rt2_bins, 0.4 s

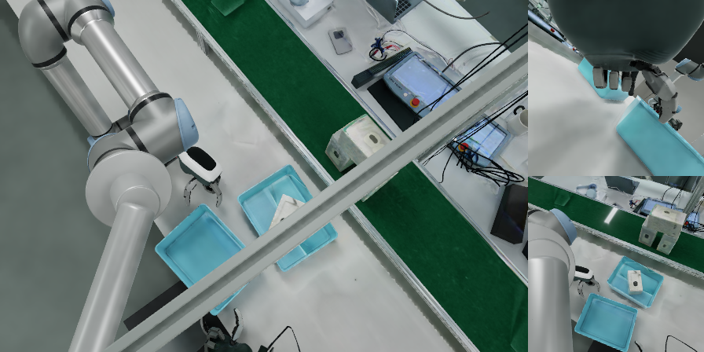R -25 -4 105, 31 95 3, -95 30 7, 96, tips 39 54 200, 47 167 207, 32 113 125, 3 132 142, -23 143 118. L 121 370 98, -52 -78 -35, 86 -48 -19, 89, tips -28 64 201, -35 168 209, -19 114 124, -3 124 104, 16 127 84. Camera 152 3 1516, 14 23 -96, 86 -51 0

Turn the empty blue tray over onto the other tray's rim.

0 131 137 117 128 128 128 0 128 128 128 128 128 128 128 128 128 128 128 128 128 128 128 124 121 113 128 128 128 5 128 128 128 128 128 128 128 128 128 128 128 128 128 128 128
